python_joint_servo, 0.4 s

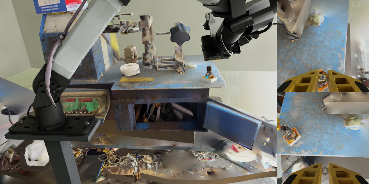R joints 4 126 100 -65 -45 -89, 413 -166 361, -5 72 -70, 100 5 -2, 7. L joints -66 135 108 -49 -50 -71, 319 -95 346, 77 16 -62, 20 -98 0, 9. Camera -409 4 545, 90 19 -40, 17 -98 -9
right.servo_j([0.065, 2.197, 1.750, -1.131, -0.788, -1.546])
right.gripper.move(0.007)
left.servo_j([-1.156, 2.352, 1.891, -0.851, -0.869, -1.237])
left.gripper.move(0.009)

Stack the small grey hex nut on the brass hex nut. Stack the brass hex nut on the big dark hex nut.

right.gripper.move(0.001)
left.servo_j([-1.149, 2.362, 1.859, -0.835, -0.857, -1.231])
left.gripper.move(0.004)
